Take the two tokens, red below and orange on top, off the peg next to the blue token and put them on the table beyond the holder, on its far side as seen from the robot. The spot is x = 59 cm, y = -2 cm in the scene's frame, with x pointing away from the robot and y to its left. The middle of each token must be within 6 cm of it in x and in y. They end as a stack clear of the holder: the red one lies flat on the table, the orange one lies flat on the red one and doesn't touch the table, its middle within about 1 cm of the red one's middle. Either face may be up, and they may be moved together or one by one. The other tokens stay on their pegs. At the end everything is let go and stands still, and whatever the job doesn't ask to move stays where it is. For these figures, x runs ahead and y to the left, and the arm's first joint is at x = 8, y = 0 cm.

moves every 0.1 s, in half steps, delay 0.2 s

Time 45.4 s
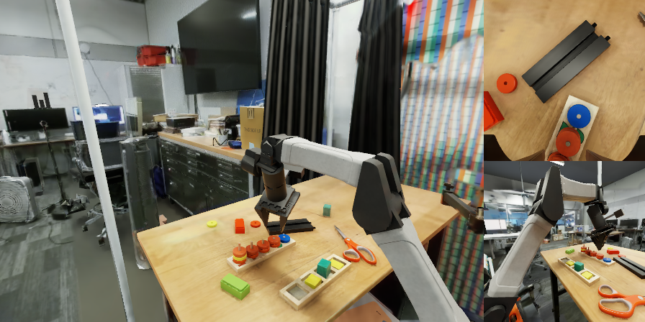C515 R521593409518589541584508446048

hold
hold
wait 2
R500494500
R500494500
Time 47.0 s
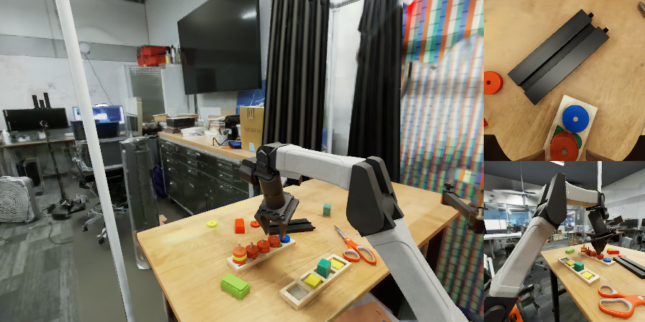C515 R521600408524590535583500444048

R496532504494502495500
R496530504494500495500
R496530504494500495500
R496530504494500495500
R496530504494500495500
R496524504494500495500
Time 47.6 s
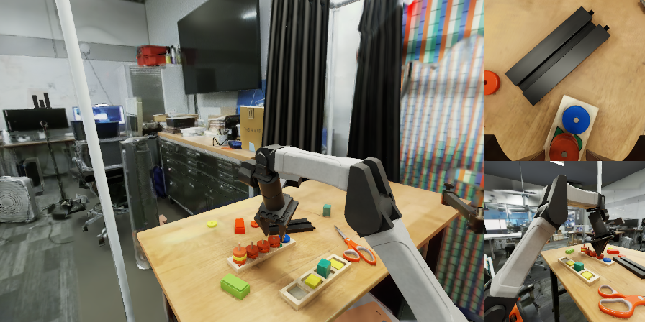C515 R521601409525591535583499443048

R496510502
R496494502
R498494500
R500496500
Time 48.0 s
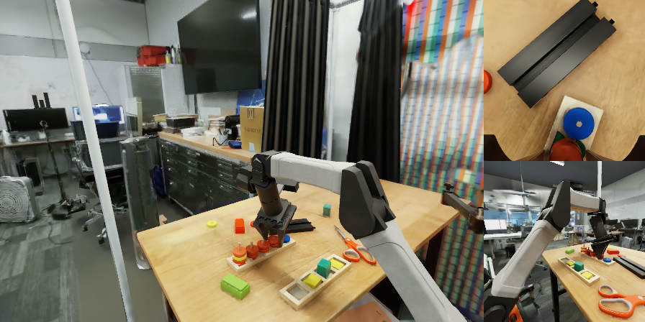C515 R521605409527591532582496444048

hold
hold
hold
R500500500500500502471
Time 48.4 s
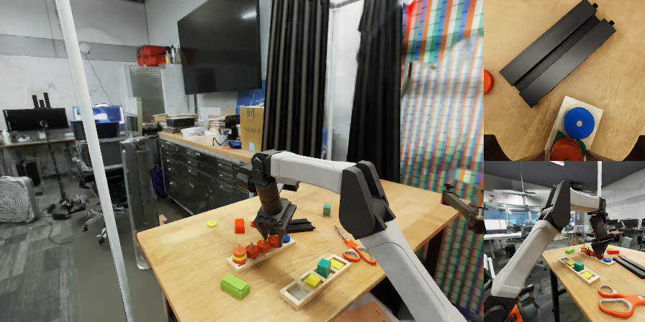C515 R521604409526591533582496444048

R500500500500500500471
R500500500500500500485
R498500498500500500488
R498500498500500500488
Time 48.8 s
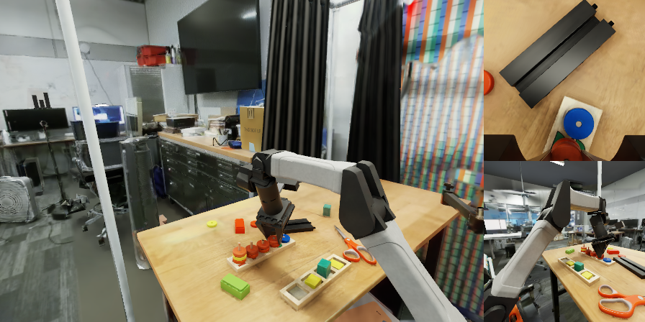C515 R521604409526591533582496443033

R498500500500500500488
R498490498502500502490
R500480498504500504490
R500464498507500507490
R500448496511500511490
R502442496511500511490
R503436494513500513490
R502442496511500511490
R502452496509500509490
R502462496507500509490
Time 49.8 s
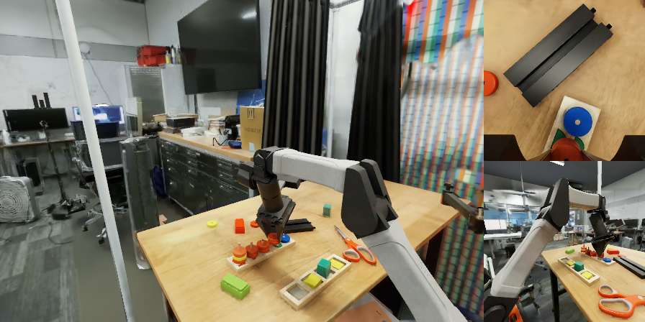C515 R521601409524591535582500443033

R502464496507500507490
R502464496507500507490
R500464496507500507490
R500468496505500507490
R500480498504500504490
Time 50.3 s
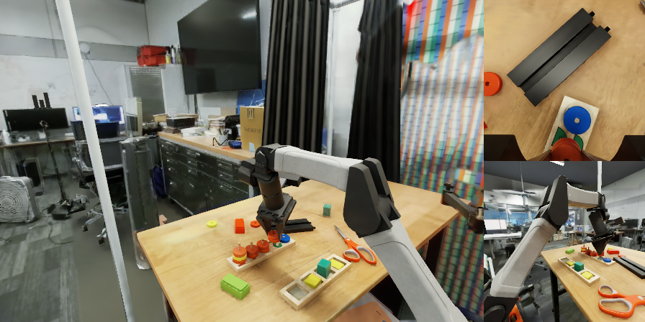C515 R521599409523590536582502443033

R500494498
hold
R500504498
R500504498
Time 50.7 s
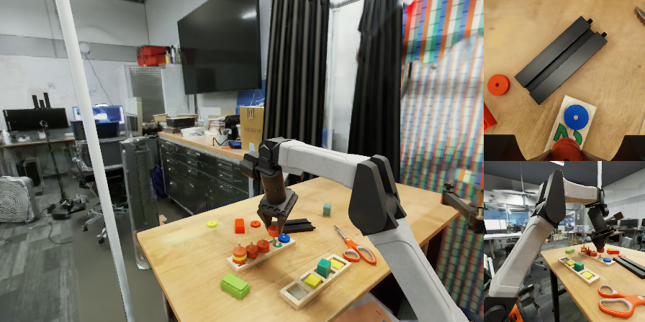C515 R521595409521590538582505443033

R500504498
R500504500
R500504500
R500504500
R500504500
R500504500
R500504500
R483500508502476500490
R464494517504450500490
R443502525505416494490
R433510526503390486490
R431532528500378482490
R433558524496374476490
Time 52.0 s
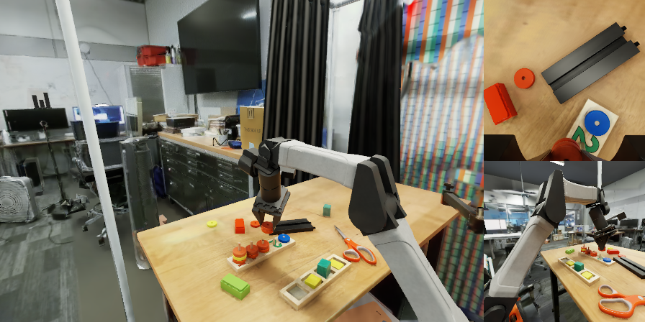C515 R514594414505588547595511470032

R451582511491390473490
R465586505488408475490
R478568502492438481490
R482550504495462489490
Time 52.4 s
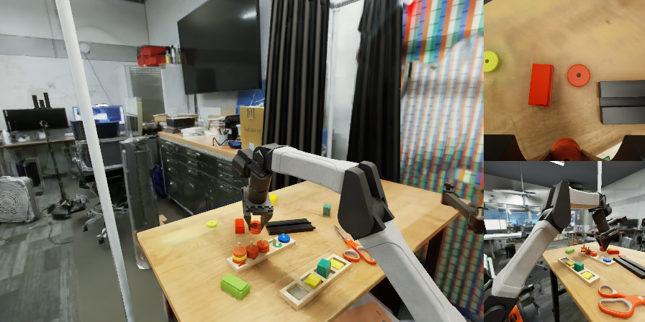C515 R508602416489590542598502522032

R485534505497480494490
R490530503497488494490
R489530505497492494490
R492526503498494496490
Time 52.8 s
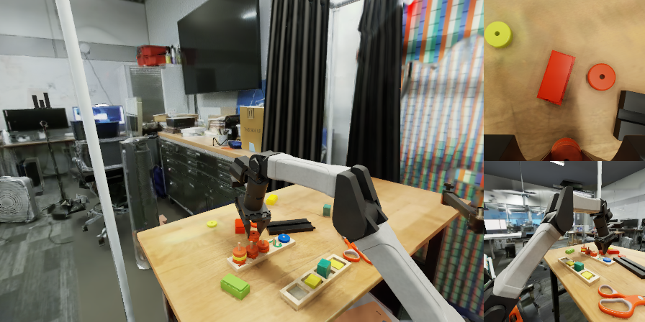C515 R506605417486591539594500535032

R492524503498494496490
R494524501498496496490
R494524501496496496490
R494522501
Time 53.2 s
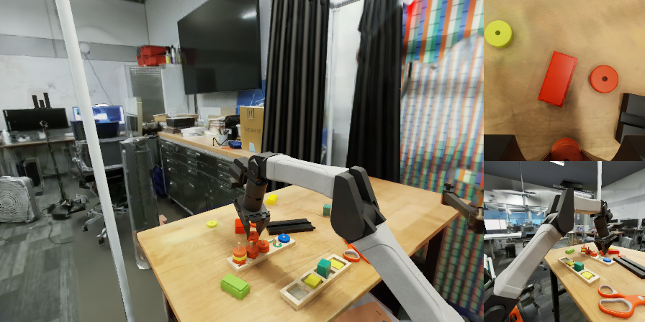C515 R506605417486591539593499536032

R494518499
R498506498
R498506498
R498504498
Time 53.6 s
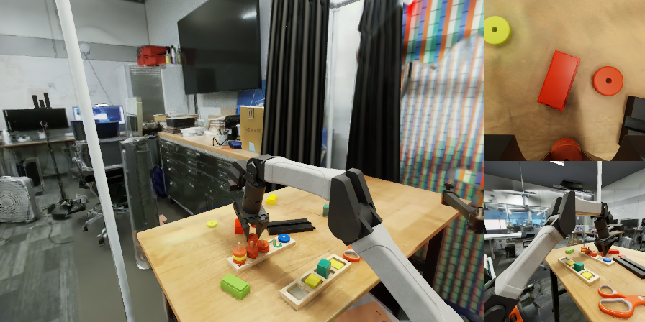C515 R506607417486591538593498537032

R498504498
R498504498
R498504498
R500504498
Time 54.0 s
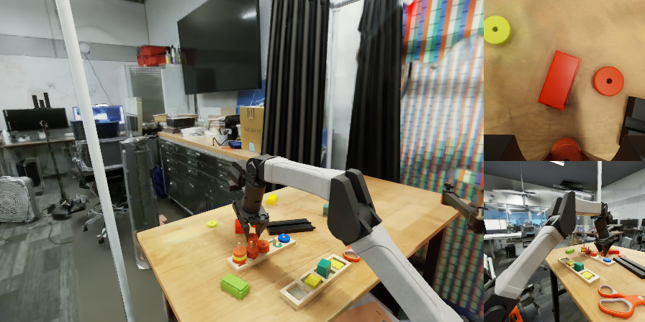C515 R506607417486591538593498537032

R500504498
R500504498
R500504498
R500504498
R500504498500500500524
R500504498500500500524
R500504498500500500519
hold
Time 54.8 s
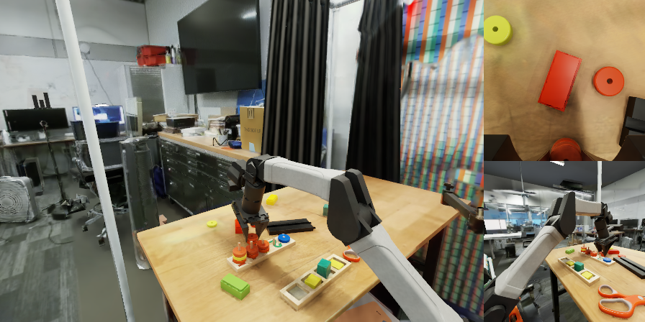C515 R505608417487592538593498538057

R506480503504500502500
R506462501508502505500
R511442491509502509500
R516422483513502511500
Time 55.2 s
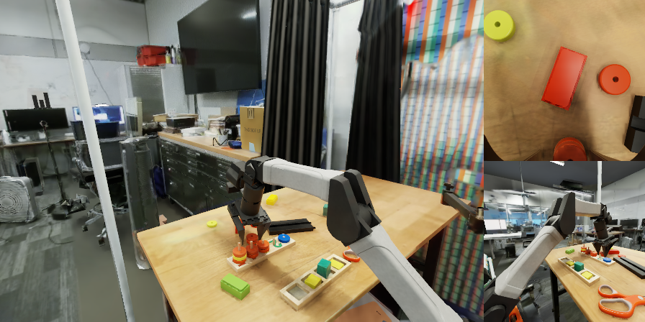C515 R505609417486592537592498538056

R518406478515502513500
R514390477518502518500
R510394483518502518500
R509406485517502516500
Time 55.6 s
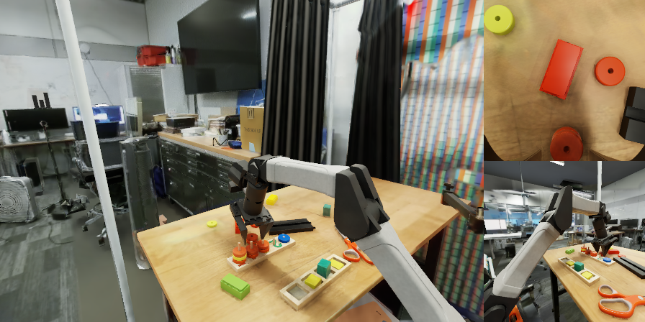C515 R507605414485591539592499538056

R507430493513502511500
R507448495509502509500
R506454497509502507500
R506454497509502507500
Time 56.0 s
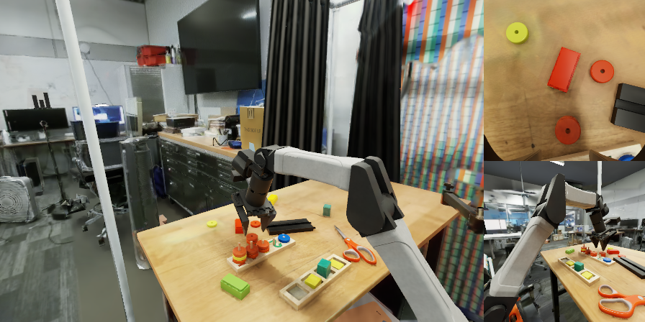C515 R507599412481589542592501539056

R506450499509502507500
R506448499509504509500
R504452500509504509500
R504462500507502507500
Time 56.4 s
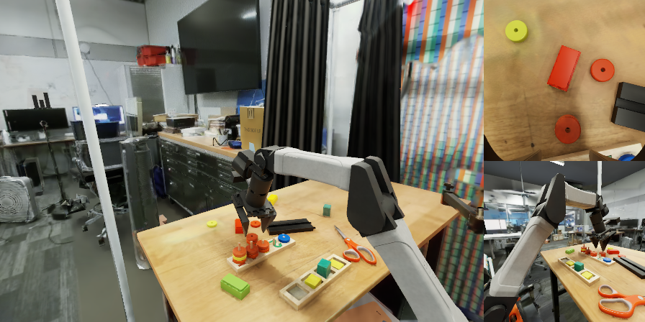C515 R507598412481589542592502539056

R504482502
R502504502
R502512502
R502512502
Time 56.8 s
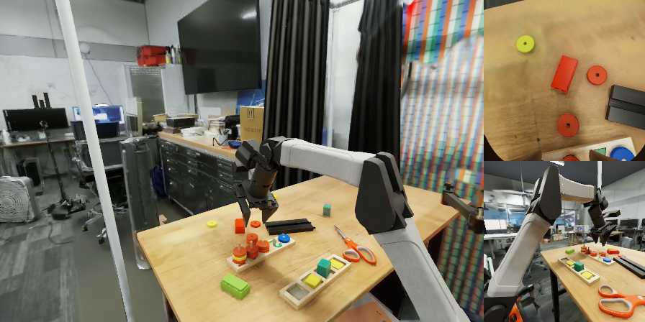C515 R508591412477586546592504538056

R500512502
R500510502
R500510502
R500510502
R500510502
R500510500
R500508500
R500508500
R500506502
R500506500
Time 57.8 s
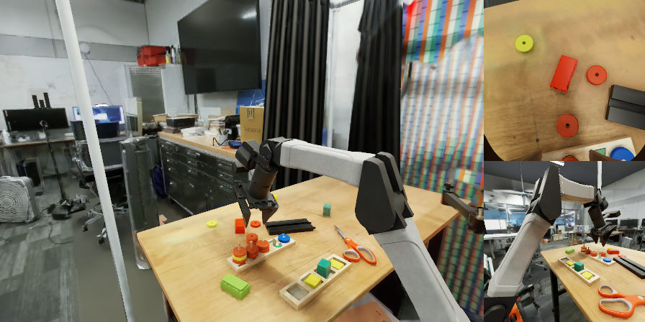C515 R508592412478586546592504538056

R500506500
R500506500
R500506500
R500506500
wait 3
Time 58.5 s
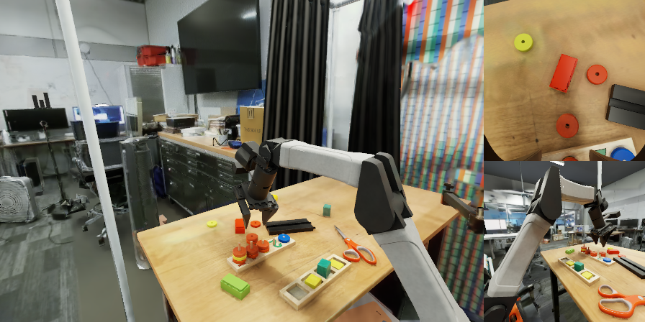C515 R508593412478586545592503538056

done
